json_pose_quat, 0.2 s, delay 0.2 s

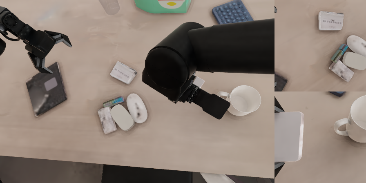R 351 -208 119, 31 -13 -94, -81 48 -33, 80. L 418 217 155, -16 -27 -95, -89 46 1, 106. Camera 156 -196 717, 26 22 -94, 9 -98 -20
{"right": {"position": [0.351, -0.208, 0.119], "rotation": [0.103, -0.492, 0.853, -0.136], "gripper": 0.080}, "left": {"position": [0.418, 0.217, 0.155], "rotation": [0.140, 0.514, -0.843, 0.078], "gripper": 0.106}}

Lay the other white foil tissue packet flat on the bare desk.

{"right": {"position": [0.419, -0.109, 0.097], "rotation": [0.094, -0.518, 0.847, -0.074], "gripper": 0.039}, "left": {"position": [0.419, 0.216, 0.154], "rotation": [0.141, 0.514, -0.842, 0.078], "gripper": 0.107}}
